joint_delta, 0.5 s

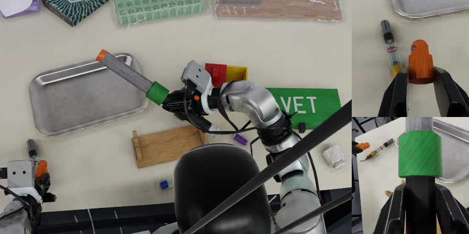R joints -62 -22 12 1 39 69 35, 341 42 173, 28 86 -42, 88 -41 -23, 27. L joints 29 61 38 -14 -59 38 -21, 235 347 73, 79 -8 -61, -6 -100 5, 23. Camera -104 74 908, 48 -5 -87, -11 -99 0

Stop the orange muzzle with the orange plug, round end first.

R469371559469468403633473 L442594475464428564460477
